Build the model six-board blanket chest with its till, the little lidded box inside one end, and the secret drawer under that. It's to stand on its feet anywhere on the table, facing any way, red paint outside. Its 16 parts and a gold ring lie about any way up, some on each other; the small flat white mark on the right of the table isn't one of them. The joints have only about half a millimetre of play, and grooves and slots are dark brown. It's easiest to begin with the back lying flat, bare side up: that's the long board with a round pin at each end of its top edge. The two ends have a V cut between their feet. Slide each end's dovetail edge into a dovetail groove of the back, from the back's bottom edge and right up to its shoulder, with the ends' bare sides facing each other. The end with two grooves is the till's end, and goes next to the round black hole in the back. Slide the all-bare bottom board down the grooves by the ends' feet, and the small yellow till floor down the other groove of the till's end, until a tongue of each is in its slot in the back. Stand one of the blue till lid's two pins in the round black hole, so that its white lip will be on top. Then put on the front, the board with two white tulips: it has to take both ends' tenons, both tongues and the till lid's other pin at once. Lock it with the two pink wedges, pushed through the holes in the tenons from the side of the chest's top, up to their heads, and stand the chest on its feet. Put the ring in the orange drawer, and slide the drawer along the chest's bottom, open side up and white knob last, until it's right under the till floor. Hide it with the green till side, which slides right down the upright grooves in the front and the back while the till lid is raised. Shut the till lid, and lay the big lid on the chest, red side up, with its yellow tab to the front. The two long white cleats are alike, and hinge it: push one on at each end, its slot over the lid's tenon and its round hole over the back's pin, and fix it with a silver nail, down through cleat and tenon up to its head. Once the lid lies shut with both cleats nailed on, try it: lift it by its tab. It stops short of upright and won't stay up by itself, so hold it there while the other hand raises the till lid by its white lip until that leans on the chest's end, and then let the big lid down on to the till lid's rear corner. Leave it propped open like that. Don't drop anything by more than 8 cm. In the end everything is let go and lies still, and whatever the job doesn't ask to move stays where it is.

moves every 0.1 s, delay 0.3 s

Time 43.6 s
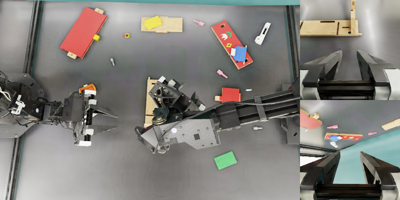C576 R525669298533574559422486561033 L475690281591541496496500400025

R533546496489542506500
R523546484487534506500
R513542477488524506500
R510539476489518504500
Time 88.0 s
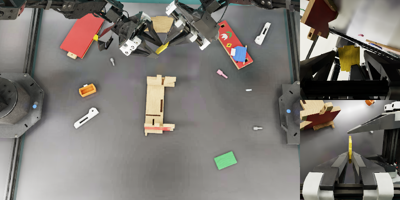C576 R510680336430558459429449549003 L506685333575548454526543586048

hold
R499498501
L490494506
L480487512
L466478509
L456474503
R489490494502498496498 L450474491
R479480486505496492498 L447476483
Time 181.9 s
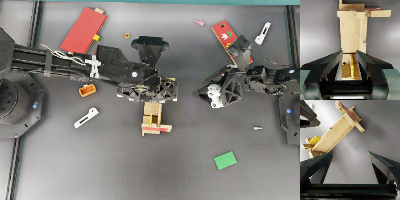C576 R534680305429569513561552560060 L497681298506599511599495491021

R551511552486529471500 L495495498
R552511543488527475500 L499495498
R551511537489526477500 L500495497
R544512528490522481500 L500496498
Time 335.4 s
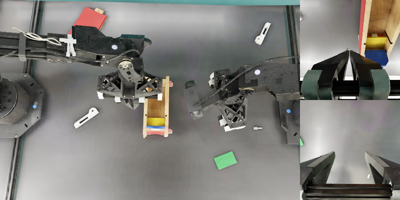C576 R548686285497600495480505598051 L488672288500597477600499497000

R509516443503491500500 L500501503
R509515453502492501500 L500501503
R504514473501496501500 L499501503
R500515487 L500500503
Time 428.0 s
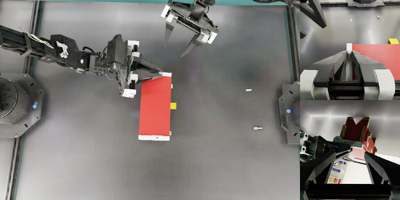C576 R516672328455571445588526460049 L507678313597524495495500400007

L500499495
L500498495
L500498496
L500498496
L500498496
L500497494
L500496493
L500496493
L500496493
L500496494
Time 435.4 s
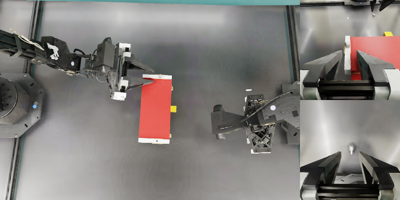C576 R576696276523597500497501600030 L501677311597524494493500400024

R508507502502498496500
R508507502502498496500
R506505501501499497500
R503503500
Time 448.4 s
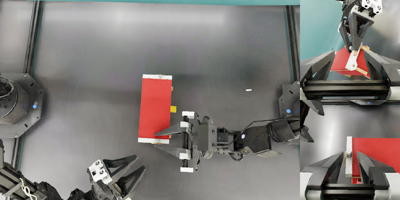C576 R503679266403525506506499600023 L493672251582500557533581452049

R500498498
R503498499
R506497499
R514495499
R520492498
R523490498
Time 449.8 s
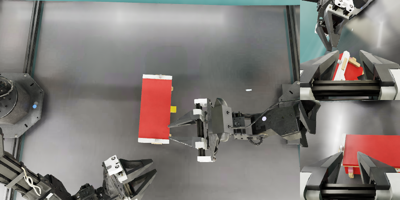C576 R512670273406535498499505600024 L505671248590513541521570432034

R531493582515512480500 L549465467473531507500
R539500577513512476500 L539473471478529512500
R545505573510511474500 L532478477482527515500
R555506563504509472500 L521487493487523520500
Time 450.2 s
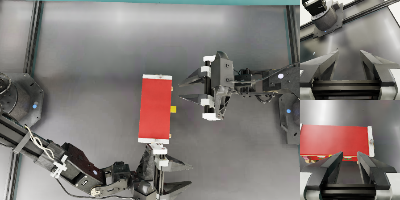C576 R519666296415552507505495600024 L524663244596528506494539408034

R562507557500508470500 L514496507492519524500
R570502543494504471500 L505503529499513529500
R575499532489501472500 L499506543503509531500
R569493517485499477500 L490508560507502534500
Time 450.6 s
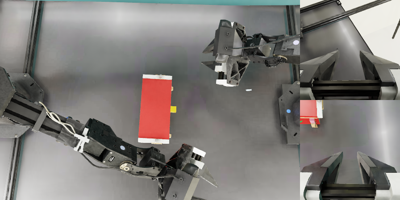C576 R539671324442578525513479597024 L535657234581545463456506411034

R560489506484498482500 L484510571509497536500
R541487499486497490500 L477514575512490536500
R528487497490497494500 L473517574515485536500
R512490499494499498500 L473519565516482532500
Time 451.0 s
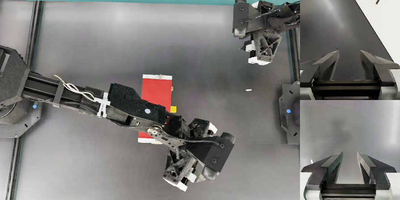C576 R563672333470594516507486599024 L533661246556571457449490415034

R503492501 L474520557517481529500
R499494503 L477516547516482523500
R497494504 L481512540514484518500
R498494504 L490511526509490510500
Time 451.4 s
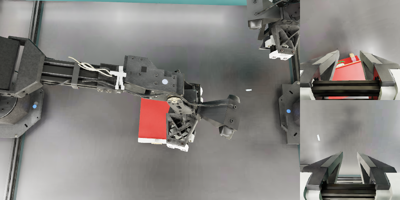C576 R576670332481598501503500600024 L523670274519597482474487404034

R498494504 L497512514504495504500
R498496503 L501506506
R499498501 L501502502
L500501502
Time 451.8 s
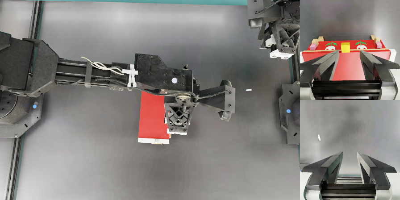C576 R575669332481598500503500600024 L516676286500600500493500400034

hold
L500499502
hold
hold
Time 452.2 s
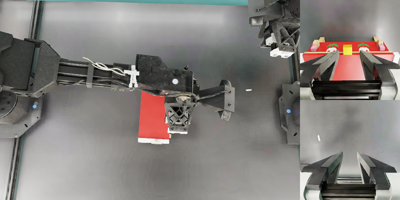C576 R575669332480598501503500600024 L516677287500600500493500400034

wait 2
L501498500
hold
L500502500
L501504500
L501506500500501500500
L500508500
L499511501
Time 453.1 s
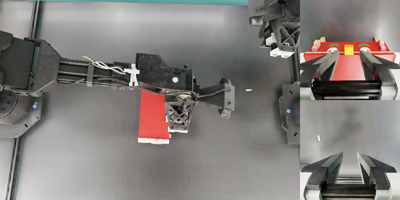C576 R575668332480598501503500600024 L517677287500600500494500400034

L499509499
L500509499
L500510500
L500508500
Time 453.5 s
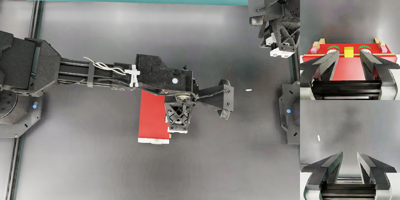C576 R575668332480598501503500600024 L517679287501600500493500400034

L500506500
L500504500
L500503500
hold
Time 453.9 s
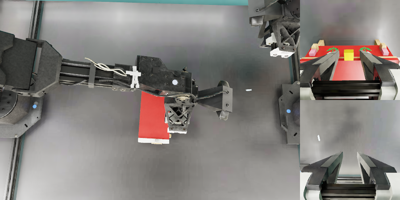C576 R575668332480598501503500600024 L517681287501600500493500400034

L500503501500501501495
L500502500500500501495
L500500499500500500495
L501498501500500499495
L501499500500500499495
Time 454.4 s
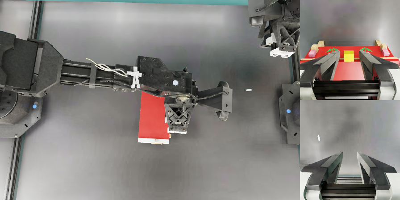C576 R575668332480598501503500600024 L517682287500600500493500400031

L500498501500500500495
L500499500500500500495
L500499499500500500495
L501498500500500499495
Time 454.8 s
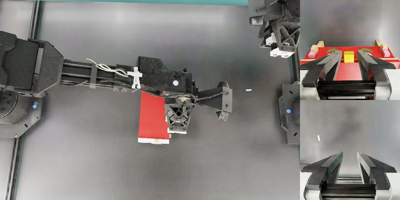C576 R575668332480598501503500600024 L517683287500600500493500400025

L500499499500500500495
L500499500500500500495
L500498500500500500495
L501499500500500500495
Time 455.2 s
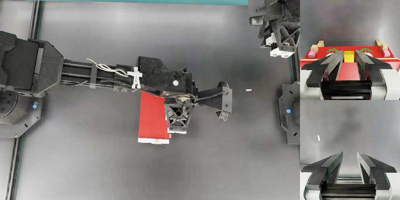C576 R575668332480598501503500600024 L517683288500600500493500400018

L500499499500500500495
L500499499500500500495
L501499501500500499508
hold
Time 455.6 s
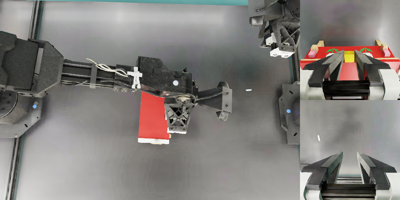C576 R575668332480598501503500600024 L516683288500600500493500400016

hold
hold
hold
R491500495497510502532 L500494500500500497500
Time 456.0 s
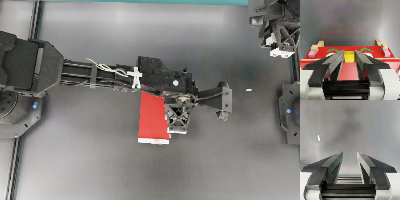C576 R575668332480598501503500600024 L517683288500600500493500400016

R482499490494520504532 L499490499500500494500
R469499478489534505519 L496483500499500490500
R460497470485542506500 L495479499499500487500
R456496463482546505500 L493476500499500486500
R457495460480546505500 L491477500499500486500
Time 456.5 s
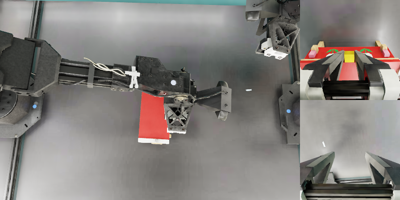C576 R572669330478598499522506597054 L517682288504600500493500400016

R459495456478546503500 L489478500499500486500
R461494455477546502500 L487480500499500486500
R464494454476546500500 L486482501499500486500
R467495454475545498500 L484485501499500487500
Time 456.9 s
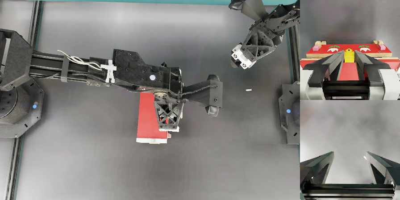C576 R558668318471595492573527563055 L515675288520598499493500400016

R469498459475544496500 L483486501499500487500
R470500463474544495500 L483488501500500487500
R470503469473544493500 L482491501500500487500
R469504473473544492500 L481492501499501487500
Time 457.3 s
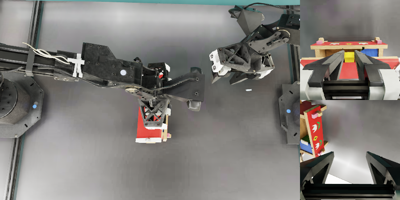C576 R545667302465592483594535498055 L510669288536593497493500400016

R470505475473543490500 L482495500499501488500
R471506474473543488500 L484497501499500489500
R472506474473542487500 L486499501500500492500
R473507474473542486500 L489501501500500494500
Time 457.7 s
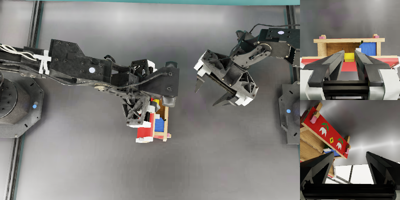C576 R535669292461588474576514437055 L504664288551586496493500400016

R477506478476537488500 L493502501500500496500
R481506479479531489500 L497503500
R486503484485522492500 L499503501
R490501487490515494500 L499504500
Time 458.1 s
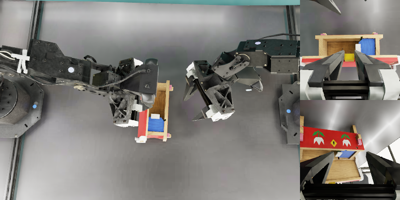C576 R525672284460585466530477407055 L500663288560580496493500400016

R495499492495507497500 L499503500
R498497494498502499500 L500504500
R499496495 L499503500
R499497496 L500503501
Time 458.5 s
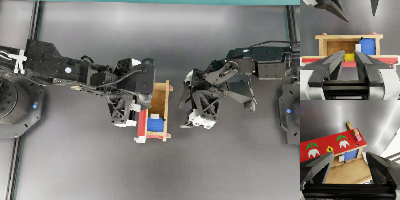C576 R521675280459583463501460408055 L500663289561579496493500400016

R500497496 L499503501
R500497496 L499503500
R500497496 L500503500
R500497497 L499503500
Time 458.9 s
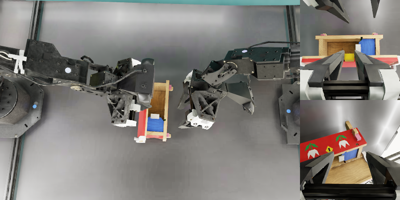C576 R520675280458583463500459409055 L500663289561579496493500400016

R500498499 L499503500
L499503500
L499503500
hold
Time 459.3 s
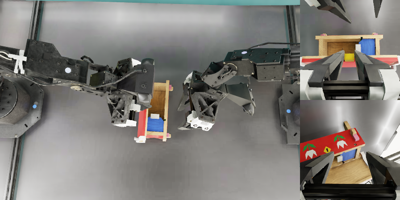C576 R520674279459583462500459409055 L500663289561579496493500400016

hold
L499502500
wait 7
R507497506508494504500
R514495513516488507500
R524492522528478511500
R531491528536472514500
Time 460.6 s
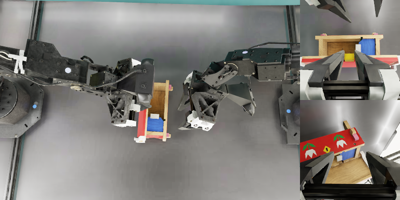C576 R520674279458583463501460409055 L500663289561579496493500400016

R535489532541468514500
R535489533543467513500
R527488535545468511500
R519488537546469510500
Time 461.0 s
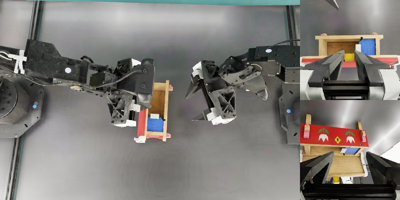C576 R528669287453586480530495405055 L500663289561579496493500400016

R506487536547469508500
R496484536548469508500
R486480532548469507500
R481478529549469506500
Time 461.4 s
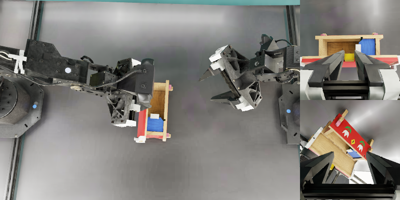C576 R537662298442581506559547435055 L500663289561579496493500400016

R477477524549469504500
R475475519549469503500
R475474512549470503500
R474474507549470502500
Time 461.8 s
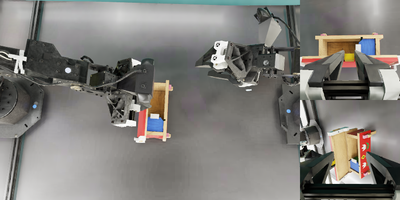C576 R532653308428565524567574497055 L500663289561579496493500400016

R474475499550469501500
R474476495550469501500
R477481489550468500500
R479483485550468499500
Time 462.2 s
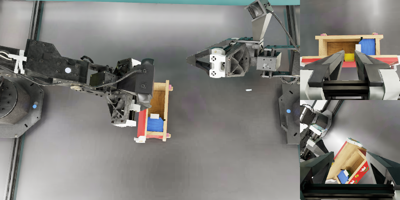C576 R524643311416546528552560561055 L500663289561579496493500400016

R482488480549469499500
R485493476548469499500
R489499474547468499500
R491504473546468499500
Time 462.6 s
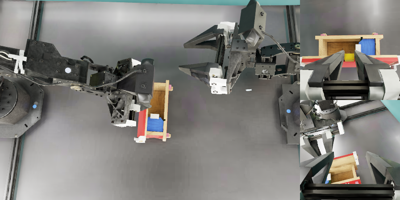C576 R517635306406532515519510598055 L500663289561579496493500400016

R495510473545467498500
R499515473545467498500
R503521475545467497500
R505526476544466496500
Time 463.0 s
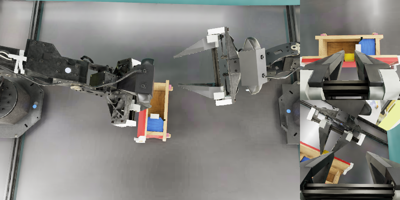C576 R514633296404529494481453586055 L500663289561579496493500400016

R505530481543465496500
R505535484542464495500
R499538489541464495500
R493540493541463496500
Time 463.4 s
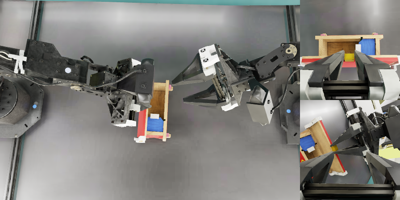C576 R516639285412540474453419533055 L500663289561579496493500400016

R484543496539461497500
R478546496538460497500
R477549498536459497500
R477549499534459497500
